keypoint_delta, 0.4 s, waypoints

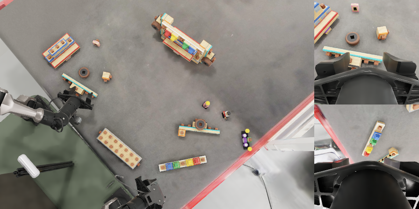R 3 1285 -162, 49 83 28, -49 -1 87, 71. L -340 1409 257, 25 70 67, 94 1 -35, 77. Camera 1498, 0 99 14, 100 0 0

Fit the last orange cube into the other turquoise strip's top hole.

R500500500502500496498500504 L584493543488510503473512485
